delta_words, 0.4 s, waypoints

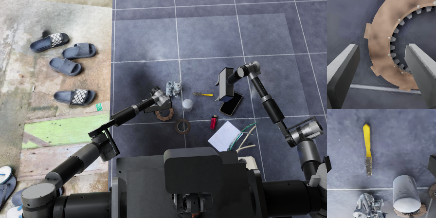R 280 1360 595, -20 98 9, -7 8 -100, 82. L -48 1461 516, 1 100 -1, 98 -1 19, 36. Camera 1491, -1 94 34, 100 1 0

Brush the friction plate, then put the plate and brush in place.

R close 1 L left 21 up 69 tipaway 0 open 34
